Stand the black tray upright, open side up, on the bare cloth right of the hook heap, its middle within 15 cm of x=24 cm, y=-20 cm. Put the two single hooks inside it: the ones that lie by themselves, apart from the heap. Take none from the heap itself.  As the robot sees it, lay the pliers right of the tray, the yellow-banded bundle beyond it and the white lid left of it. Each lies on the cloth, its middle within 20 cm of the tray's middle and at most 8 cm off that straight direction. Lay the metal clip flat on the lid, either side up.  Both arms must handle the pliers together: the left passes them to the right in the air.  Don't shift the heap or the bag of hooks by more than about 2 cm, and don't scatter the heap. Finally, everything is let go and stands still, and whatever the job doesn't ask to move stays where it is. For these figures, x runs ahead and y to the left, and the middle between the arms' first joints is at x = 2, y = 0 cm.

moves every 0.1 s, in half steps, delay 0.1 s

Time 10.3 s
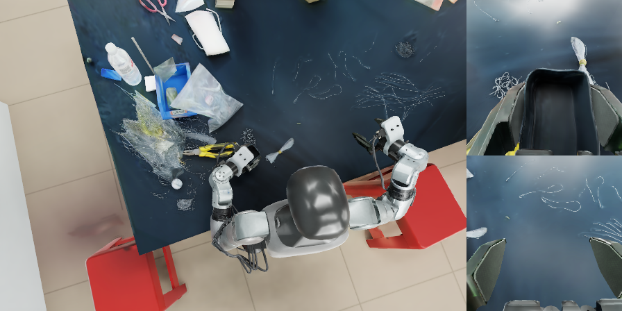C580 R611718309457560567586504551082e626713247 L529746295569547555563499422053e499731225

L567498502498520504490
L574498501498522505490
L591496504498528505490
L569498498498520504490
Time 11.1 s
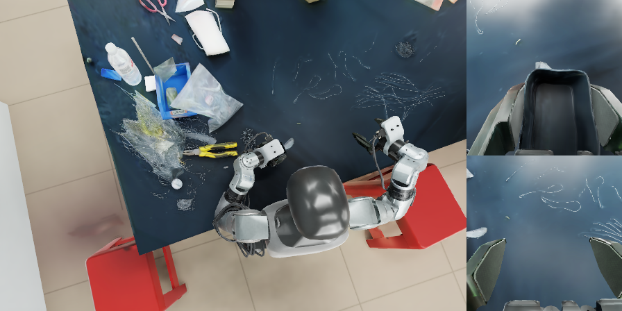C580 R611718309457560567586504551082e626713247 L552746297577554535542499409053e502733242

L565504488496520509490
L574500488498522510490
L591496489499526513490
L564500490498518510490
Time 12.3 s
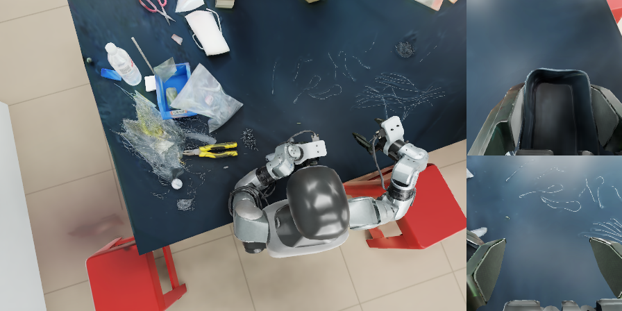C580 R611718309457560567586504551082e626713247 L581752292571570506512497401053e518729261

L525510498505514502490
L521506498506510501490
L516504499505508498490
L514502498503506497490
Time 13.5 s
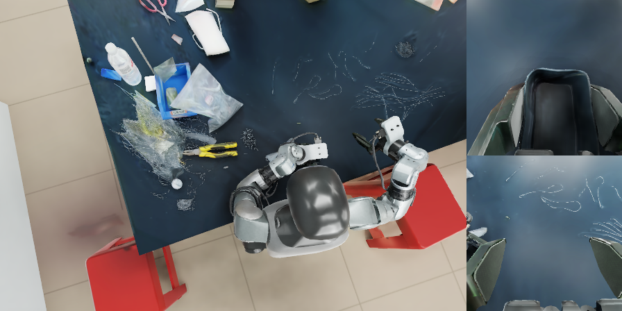C580 R611718309457560567586504551082e626713247 L584759292570572503506498400053e520729261

L508494497
L507494499
L507494499
L504494500
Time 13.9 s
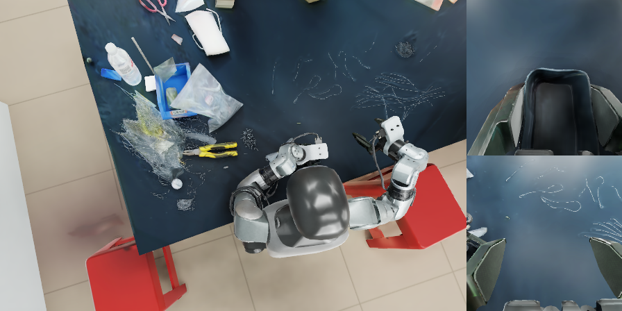C580 R611718309457560567586504551082e626713247 L584759291570571503506498400053e520729261

L504494500
L502496501
L502496501
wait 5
L500484500500500500526
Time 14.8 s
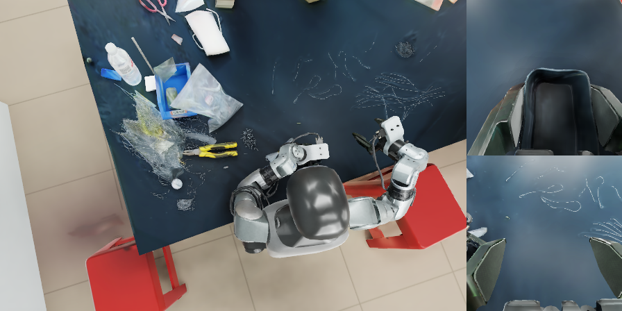C580 R611718309457560567586504551082e626713247 L585759291570571503505499400053e520729261

L500468500502500501526
L485446513502492492522
L470434528501482483505
L446448541501476478500
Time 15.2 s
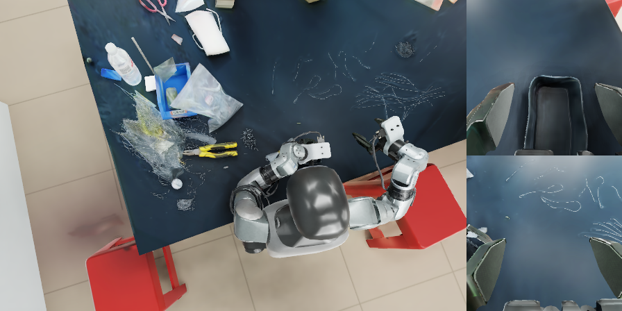C580 R611718309457560567586504551082e626713247 L584752292572569505507500400077e519728262

L434470543500474480500
L426486546502474481500
L453488531502484486500
L445492519502482492500
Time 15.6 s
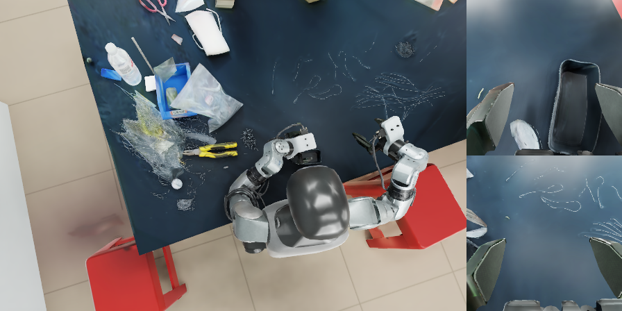C580 R611718309457560567586504551082e626713247 L573747299578561517521500402077e512730259

L433496507499478497500
L414500505500472500500
L423504491498472505500
L434510481495476511500
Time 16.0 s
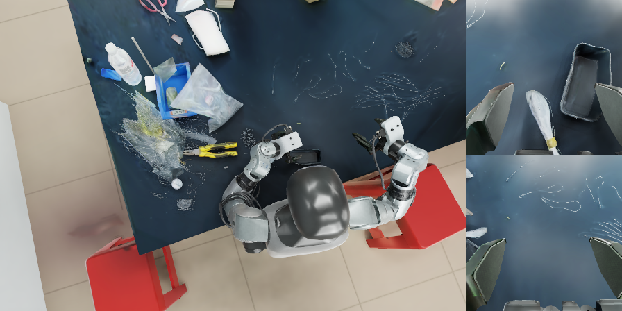C580 R611718309457560567586504552082e626713247 L562746300576559526533499406077e507732253

L445514477494478513500
L452514480497482512500
L466510487498486510500
L478516494496488509500
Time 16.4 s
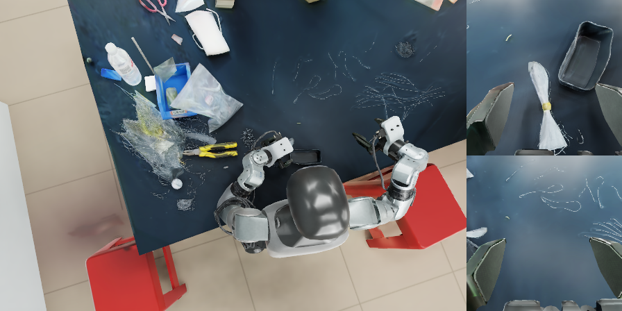C580 R611718309457560567586504552082e626713247 L554747296570563532543499410077e503733248

L485524495496490509500
L488530492493492510500
L488528492494492508500
L489526495494492508500
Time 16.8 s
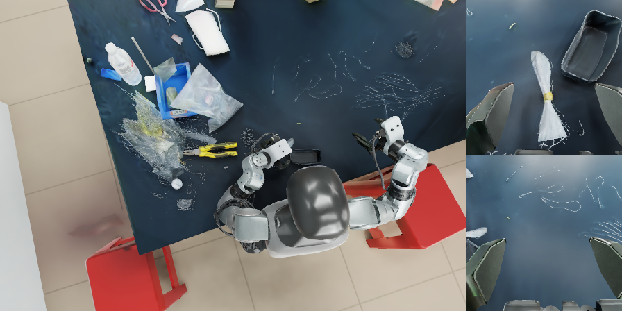C580 R611718309457560567586504552082e626713247 L552750296566567535547500412077e503733246

L489524495494492508500
L490524493494494508500
L490524493494494508500
L492522494495494506500
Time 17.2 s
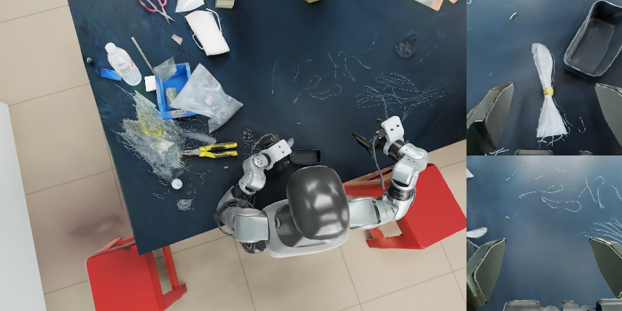C580 R611718309457560567586504552082e626713247 L552752295563569536550500413077e503733246

L491516496496496505500
L494514495
L493512497
L493510497
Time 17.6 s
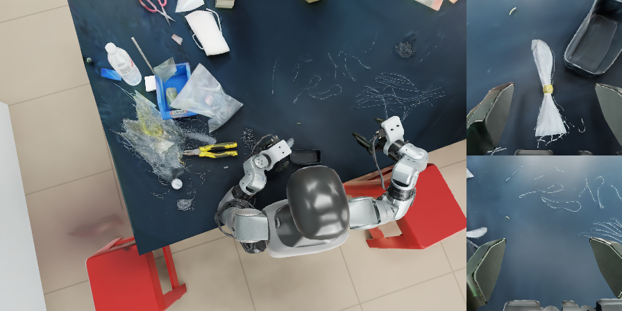C580 R611718309457560567586504552082e626713247 L551753295562570536551500414077e504733245

L493510497
L495508498
L496506498
hold
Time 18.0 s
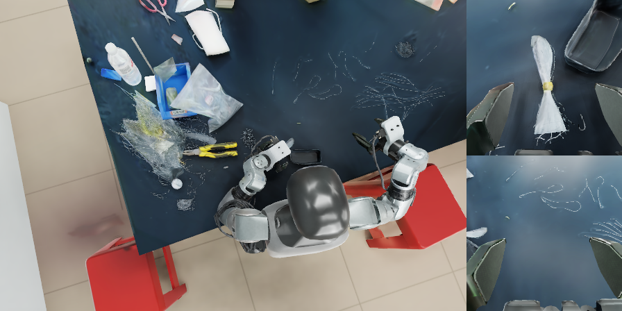C580 R611718309457560567586504552082e626713247 L551754295561571536551499414077e504733245

hold
hold
L500508504500500500460
L502514510500498500460
L505518513500500500468
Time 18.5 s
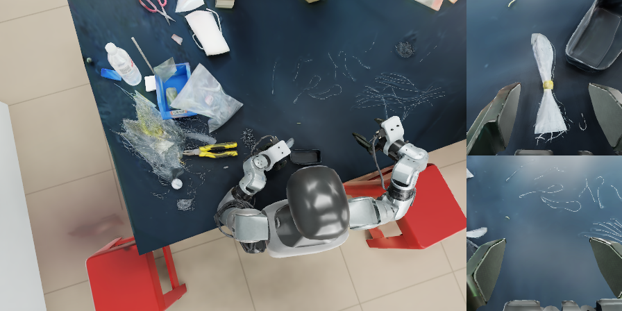C580 R611718309457560567586504552082e626713247 L551755295560571535551499414055e504733245

L505516513501500498487
L504512511
L506508507
L505508502
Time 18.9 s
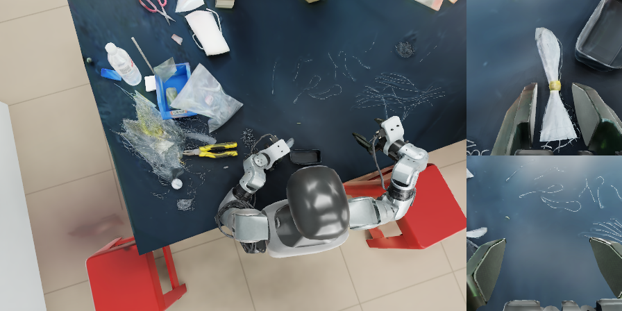C580 R611718309457560567586504552082e626713247 L551759296560572536552500414033e504734244

L504508502
L504508502
L503508503
L504506502
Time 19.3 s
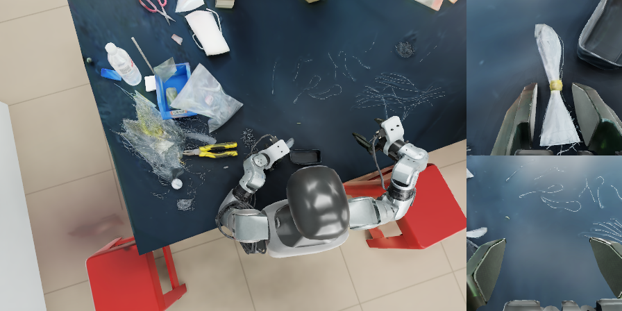C580 R611718309457560567586504552082e626713247 L551760297560571536551500414032e504734243

L502504501
L501504498
L499504497
L499504497
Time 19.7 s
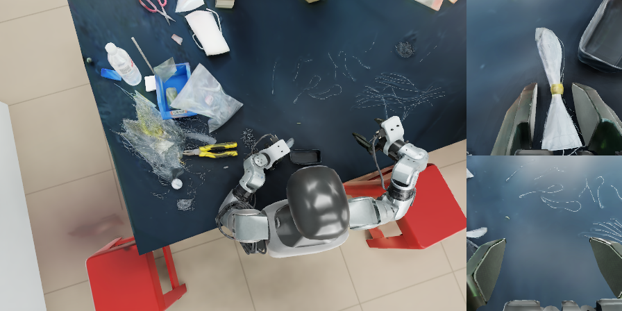C580 R611718309457560567586504552082e626713247 L551760297561570536551500414032e505734243

L499504497
L499504497
L499504497
L499502497497498501468
L499500497497498501468
L498500499499498502482
L497500501501500503490
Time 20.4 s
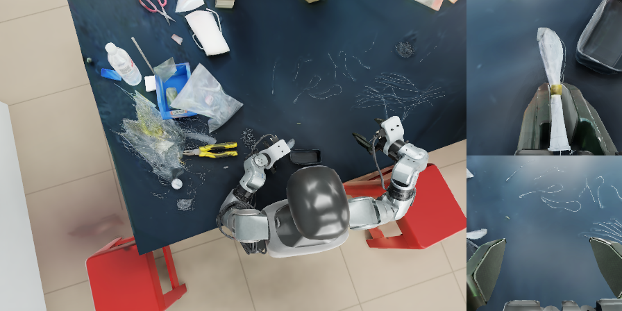C580 R611718309457560567586504552082e626713247 L552760297561570536551499414011e505734243

L497500501502500501490
L497500501502500501490
L499472502503502499490
L500444500502504496490
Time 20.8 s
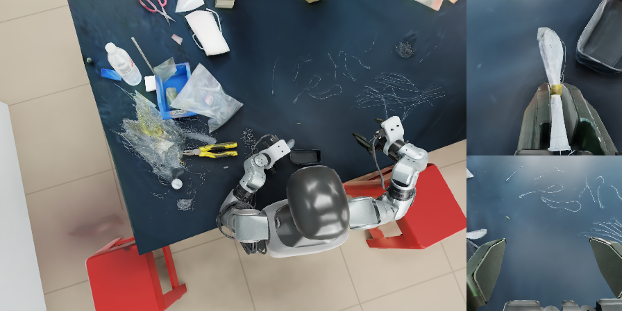C580 R611718309457560567586504552082e626713247 L552760297561571536552499414011e505734243

L514424508509514484490
L527422517513522475490
L547444532513528475490
L561460545511532481490
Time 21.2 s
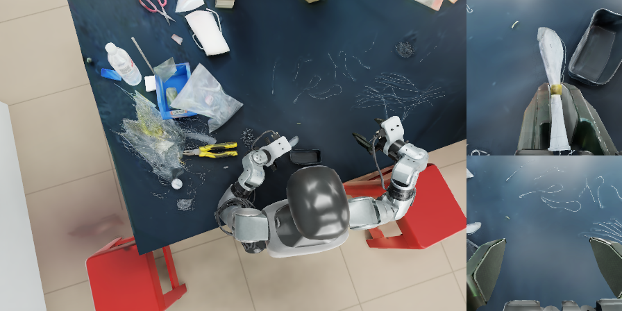C580 R611718309457560567586504552082e626713247 L554750299568565534545499411011e504733248

L559478540507526485490
L556502537501528498490
L553518533497528507490
L547522528495526511490
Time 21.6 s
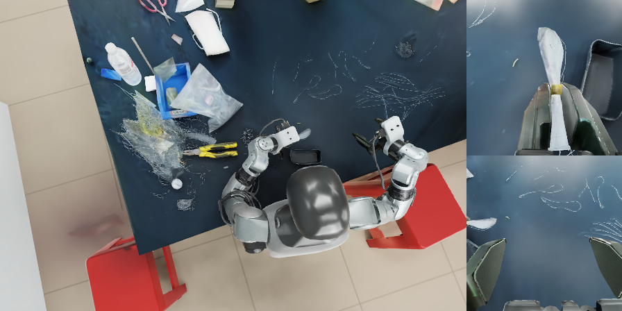C580 R611718309457560567586504552082e626713247 L563748306575561525531500405011e508730257

L531530514494520513490
L519530506497518512490
L515528505499516513490
L513520506500514509490
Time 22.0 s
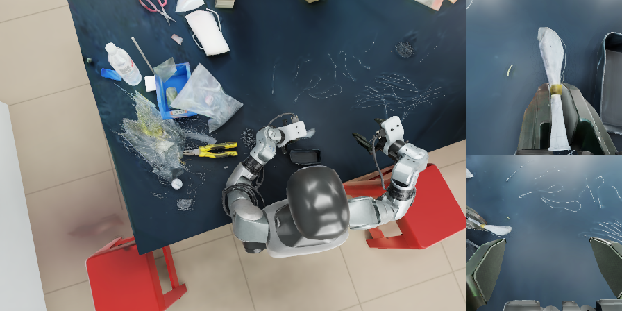C580 R611718309457560567586504552082e626713247 L567754309572568514520498402011e511726264

L511510505501510507491
L509506504504506502491
L509502504504504500491
L509500504506504496491
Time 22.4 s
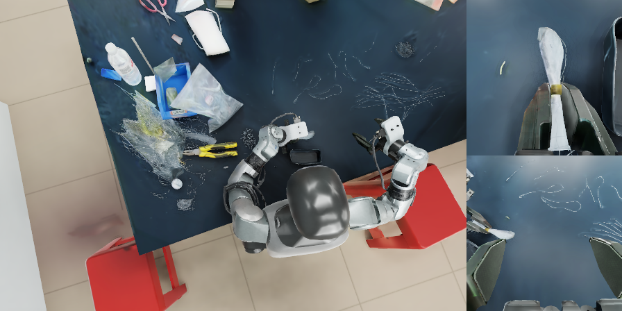C580 R611718309457560567586504552082e626713247 L568758309569572510516497401010e512725266

L507502503
L509502504
L508500506
L506498505
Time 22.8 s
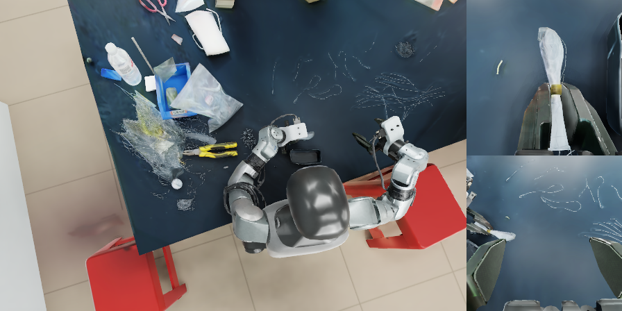C580 R611718309457560567586504552082e626713247 L568760309569572510515499401010e513726265

L505496502
L504496502
L504496502
L504496502
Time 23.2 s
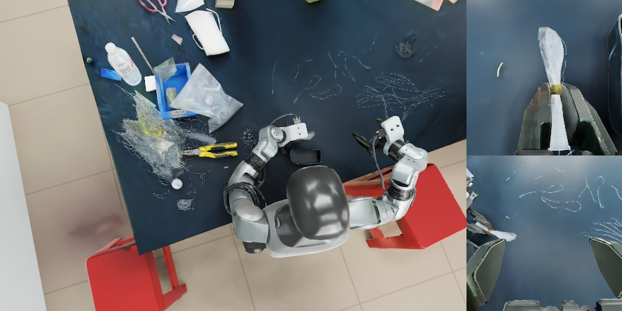C580 R611718309457560567586504552082e626713247 L568760309570571510515499401010e513726266

L504496502
L504496502
L504496502
L502496501
L501496503
L501496503
L501496503
L501496503
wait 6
L500484500500500500521
L500468500500500500521
L492440490502502492516
L483422479500504485500
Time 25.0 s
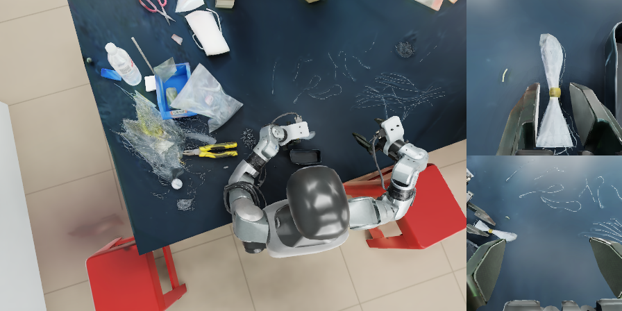C580 R611718309457560567586504552082e626713247 L569756310570571510515500401029e512725266

L466438458501508483500
L459462441499510482500
L450480436500508485500
L453482435502510490500
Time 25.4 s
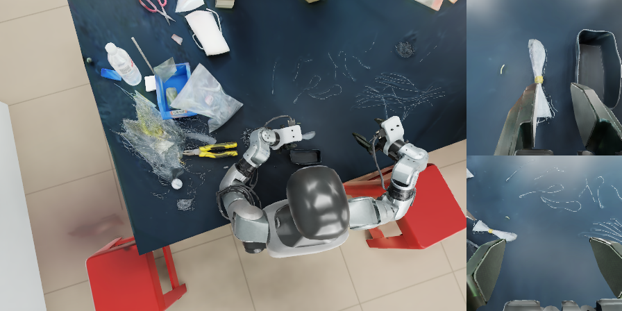C580 R611718309457560567586504552082e626713247 L562748303576564508511499401030e505727261

L450486436503510497500
L449492433501510503500
L470494455499506502500
L473504459498506508500
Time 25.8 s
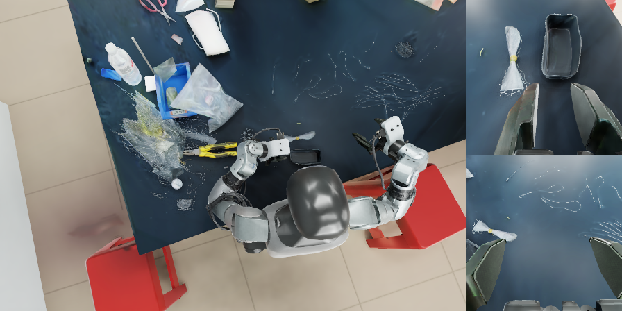C580 R611718309457560567586504552082e626713247 L553746292577563505506500400030e496728252

L468514459499506513500
L462522454497506516500
L472518461498506514500
L481512474498504510500
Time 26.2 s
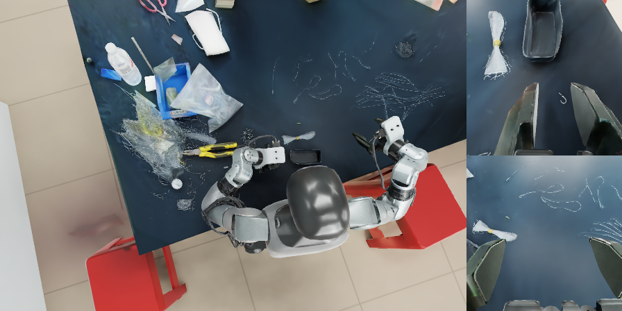C580 R611718309457560567586504552082e626713247 L548748286573568502503500400030e492727248

L489520482498502510500
L492526488498502510500
L492530488498502510500
L493528490498502510500
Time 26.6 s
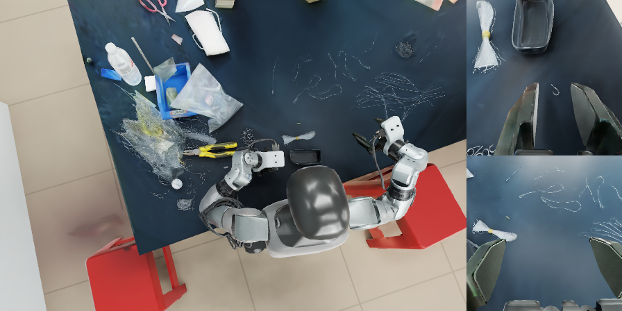C580 R611718309457560567586504552082e626713247 L547750284570572501501500400030e490726247

L493526492497500507500
L493524492497500507500
L492522494497500507500e491494500
L493524492496500509500e491494500
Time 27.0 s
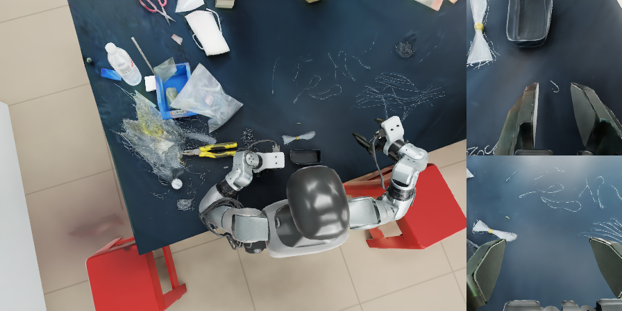C580 R611718309457560567586504552082e626713247 L546753283567574501500501400030e490726247

L495520491497500507500
L498514490
L496508494
L496508494
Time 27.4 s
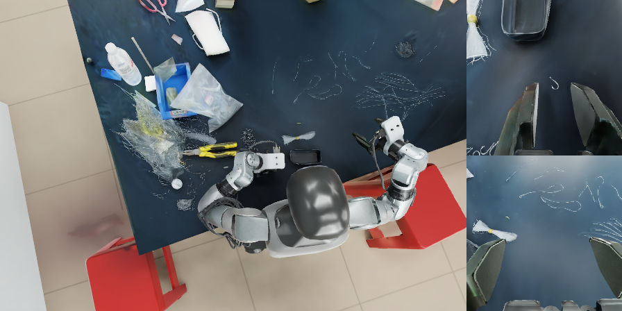C580 R611718309457560567586504552082e626713247 L546755283565576500500500400030e490725247

L496506494
L496506494
L496506494
L497504497
hold
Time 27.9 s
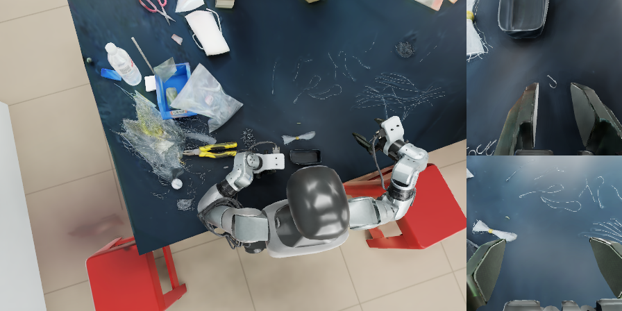C580 R611718309457560567586504552082e626713247 L546756282564577500500499400030e489725247

hold
hold
L503508499500502500494
L506514501500502500494
L508518502
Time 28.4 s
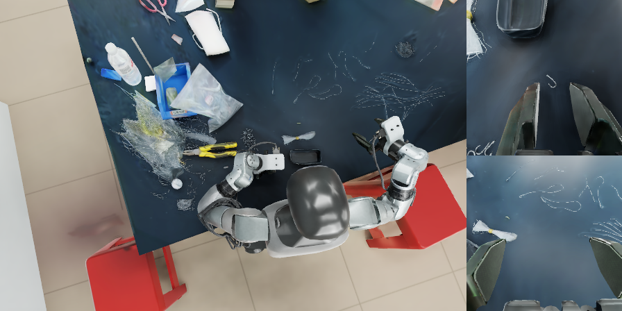C580 R611718309457560567586504552082e626713247 L546756282564577499500500400026e490725247

L508516502
L504516500
L503516499
L502514501
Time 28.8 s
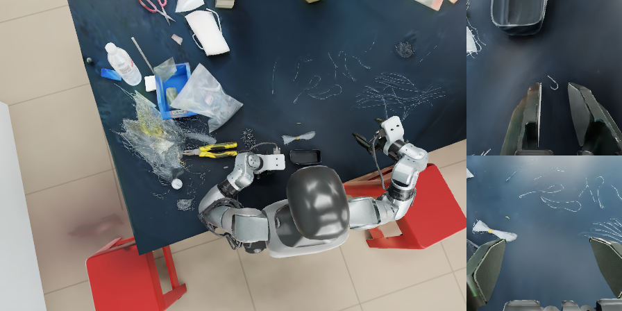C580 R611718309457560567586504552082e626713247 L546759282564577499499499400025e490726246

L502512501
L502508501
L502506501
L500504500
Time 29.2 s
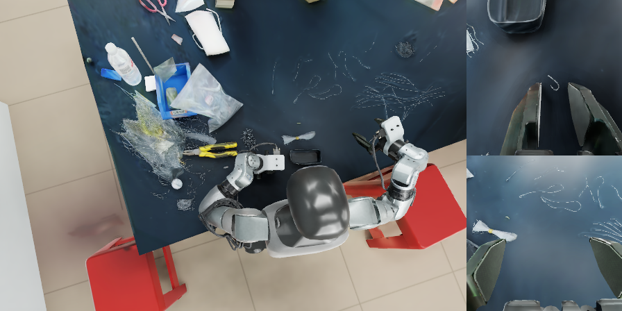C580 R611718309457560567586504552082e626713247 L547760282564577499498500400025e490726246

L498504499
L498506499
L498506499
L498504499
L498504499
L499502497497496501476
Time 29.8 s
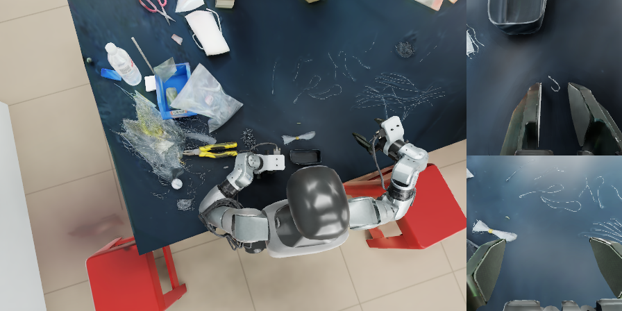C580 R611718309457560567586504552082e626713247 L547760283565576499498501400025e491726246

L499500497497498501476
L497500501500496500488
L497500503500498500493
L497500503500498500493
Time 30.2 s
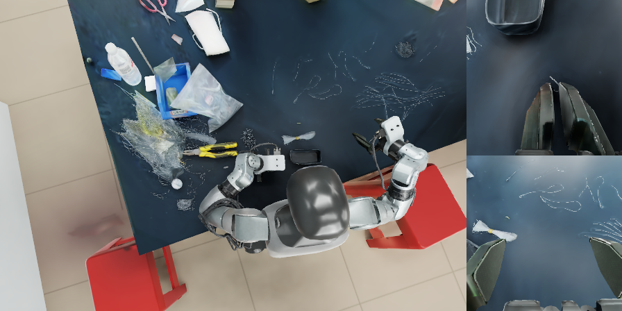C580 R611718309457560567586504552082e626713247 L547760282565576499499499400008e491727246

L497502503499498502493
L497502503
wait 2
L499468502501500498493
L501436503500502496493
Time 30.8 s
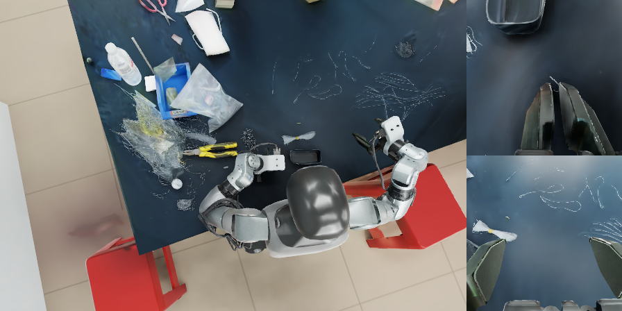C580 R611718309457560567586504552082e626713247 L547760282564577499500499400008e491727247

L536412508501508483493
L572410511501512474493
L588444514499512482493
L586474513499512493493
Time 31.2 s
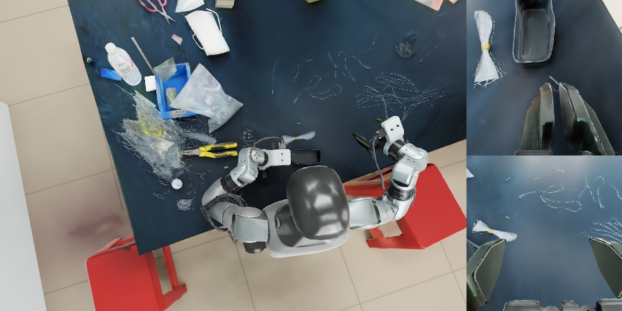C580 R611718309457560567586504552082e626713247 L553747285570571498498500400008e494726253

L583498511497510503493
L551502508500506504493
L551508508501506512493
L560510514502508519493
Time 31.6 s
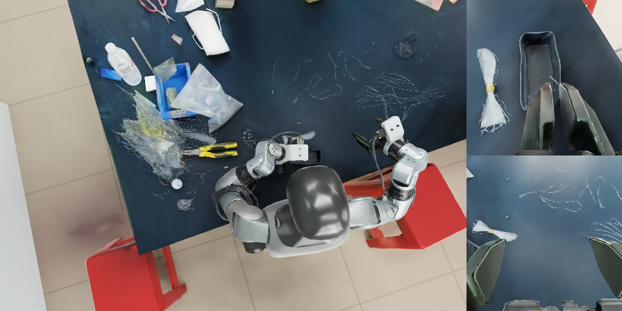C580 R611718309457560567586504552082e626713247 L566746287570571494493498400008e504725263

L572510515503510521493
L544512509503506517493
L526524505503504517493
L520530505503506517493
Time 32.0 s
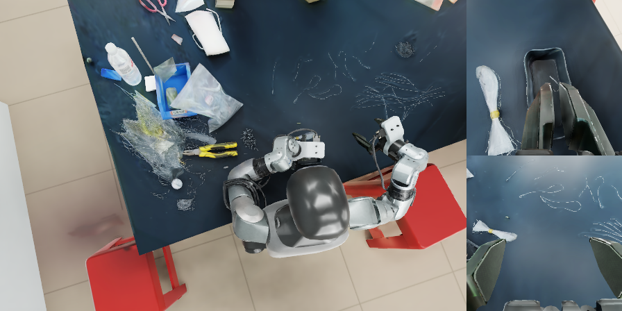C580 R611718309457560567586504552082e626713247 L575748290562578492490498400008e514722269

L523528504506508516493
L519524502505508513493
L516516503505506509493
L514512502505506504493
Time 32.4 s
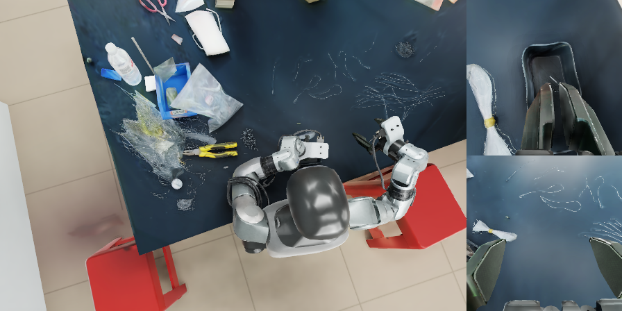C580 R611718309457560567586504552082e626713247 L577754290553584492489497401008e517721271

L510508502504504500493
L511504501505506498493
L512504499503506497493
L510506498503504497493
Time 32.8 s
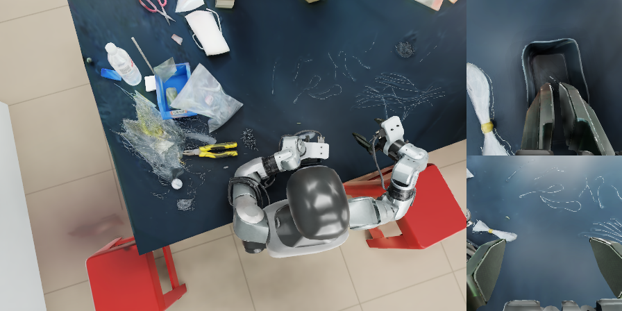C580 R611718309457560567586504552082e626713247 L577757291551585492489497401008e518722270

L510506498503504497493
L512500499503506497493
L512496499503506497493
L512492499503506497493
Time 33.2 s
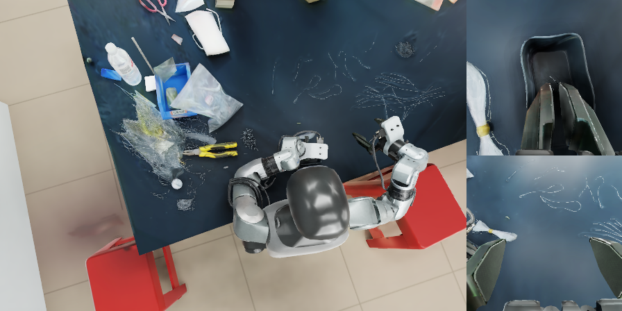C580 R611718309457560567586504552082e626713247 L577759291551586492489497401008e518722270

L512490497503506497493
L512490497503504497493
L512490497503504497493
L507492499
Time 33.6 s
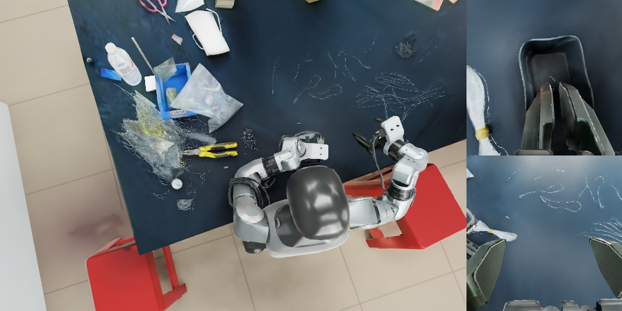C580 R611718309457560567586504552082e626713247 L577759290551585492489498401008e519722270

L504494500
L504496500
hold
hold
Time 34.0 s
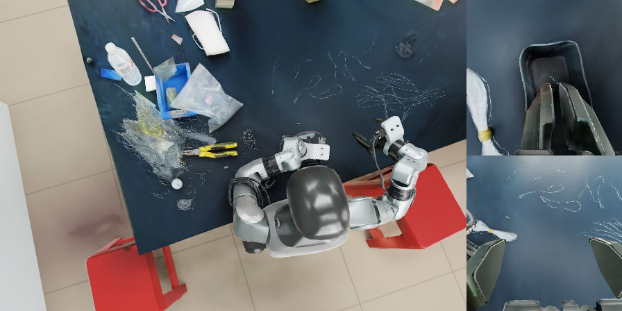C580 R611718309457560567586504552082e626713247 L578758290552585492488499401008e519722270

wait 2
L500484500500500500514
L500468500500500500513
L481444509498494495510
L463432518497488492500
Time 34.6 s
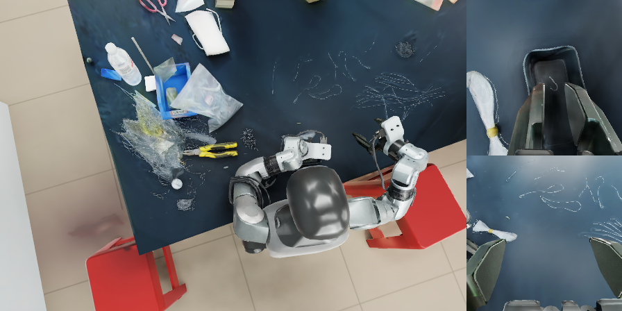C580 R611718309457560567586504552082e626713247 L578755291552585493487500401019e518721271

L444446525497486488500
L433468527496484489500
L425486529496484489500
L454488519498490490500
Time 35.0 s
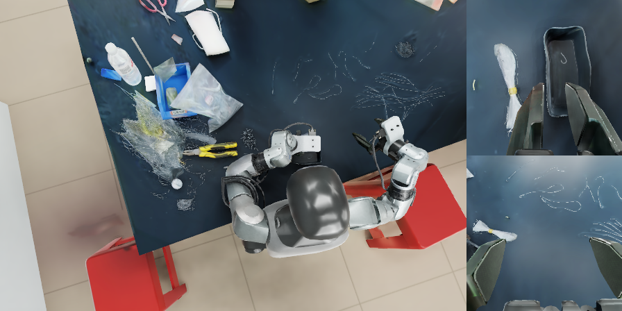C580 R611718309457560567586504552082e626713247 L567747296556583498496500400019e511719272

L451492515499492493500
L441494515498490495500
L418498520499484497500
L448494512500490496500
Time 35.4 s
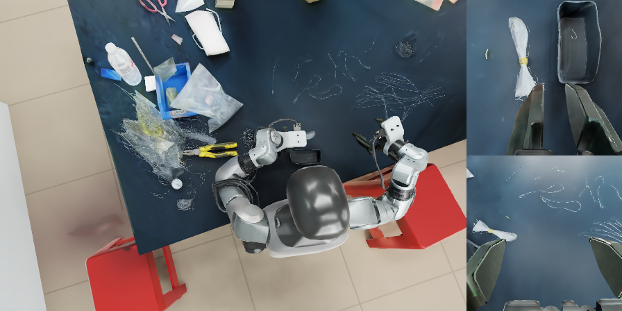C580 R611718309457560567586504552082e626713247 L557747299558582501503500400019e502719269

L447494506499490497500
L436496501497488501500
L416498501498482505500
L445494501499488502500
